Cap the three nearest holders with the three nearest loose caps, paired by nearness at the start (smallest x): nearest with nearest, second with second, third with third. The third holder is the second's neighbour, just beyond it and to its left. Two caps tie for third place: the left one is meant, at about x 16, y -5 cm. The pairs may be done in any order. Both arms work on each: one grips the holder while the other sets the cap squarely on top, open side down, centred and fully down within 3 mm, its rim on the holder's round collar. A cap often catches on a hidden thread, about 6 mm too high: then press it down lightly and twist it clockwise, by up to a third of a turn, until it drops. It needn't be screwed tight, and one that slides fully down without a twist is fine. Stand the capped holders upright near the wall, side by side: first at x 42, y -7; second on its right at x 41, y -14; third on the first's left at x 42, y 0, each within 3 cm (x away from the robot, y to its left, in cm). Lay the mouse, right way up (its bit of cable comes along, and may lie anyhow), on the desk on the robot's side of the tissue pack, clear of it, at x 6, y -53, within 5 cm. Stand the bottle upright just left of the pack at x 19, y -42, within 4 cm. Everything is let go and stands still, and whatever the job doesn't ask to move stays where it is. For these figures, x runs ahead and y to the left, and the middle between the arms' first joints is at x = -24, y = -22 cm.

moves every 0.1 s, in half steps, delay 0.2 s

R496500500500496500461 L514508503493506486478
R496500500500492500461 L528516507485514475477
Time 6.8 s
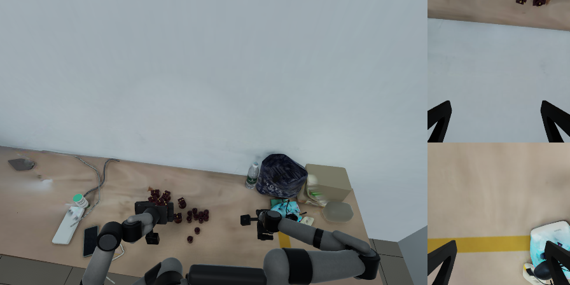C548 R560770355503600500507500600089e610682299 L450705355506563577400504505089e409720266

R486502501500482500475 L534516508483516469489
R482502501500476500500 L536512506483518469500e493504522
R476500503500474500500e487480513 L536510504482516467500e493506522
R480500503500474498500e485476515 L532500505485514469500
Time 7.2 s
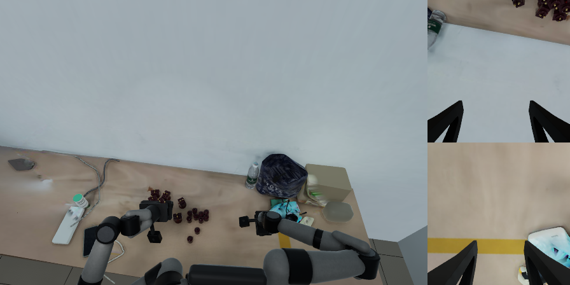C548 R559771354502600500501500600047e610682299 L453708357520568571402518510066e408719267

R476494509502472500500 L530498503484514467500
R474494511502472500500 L530500505482514467500
R480502503500472498500 L532500505482512467500
R478504499498472498500 L528498505482512467500
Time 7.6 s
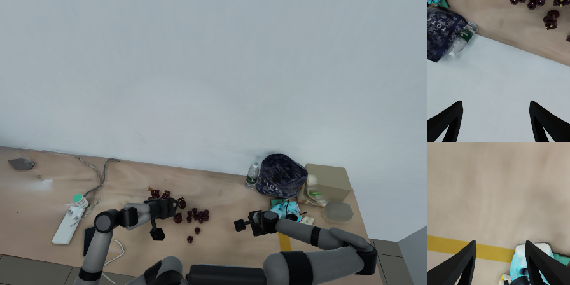C548 R552771355501600500478500598049e608679301 L460711358545569557412545516066e407720271

R478502503500472500500e487486515 L526498505482512465500
R478502503500472500500e487484515 L524496505480510465500
R478498507502472500500 L522496507480508467500
R474498507502472500500 L520496509480506467500e497506518
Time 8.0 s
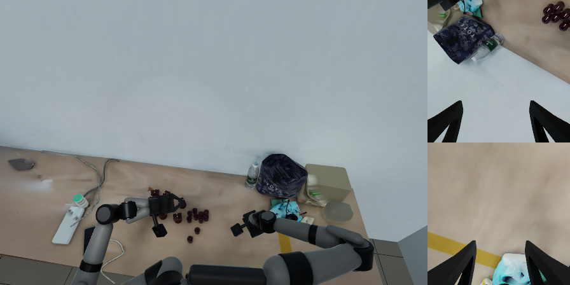C548 R548772354501600499459502591049e606678304 L466712359565563544426566514066e405719274

R478502505500472498500 L518496509480506465500e497508518
R480502501500472498500 L515488511482504467500
R478502503500472500500 L513486511482504467500
R480502501500472498500 L509492516480504467500
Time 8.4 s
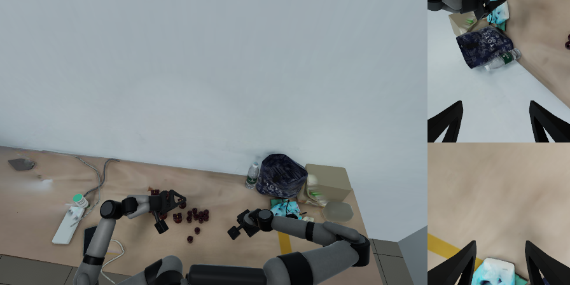C548 R542771355500600500441500581049e605678307 L470713361580552531444583505066e404719277

R478502503500472498500e485494519 L509494518480502465500
R476502505500472498500e485494521 L507496520478500467500
R474502505500472500500 L503500520478498467500
R470502505502472500500 L501502522478498467500e499504514
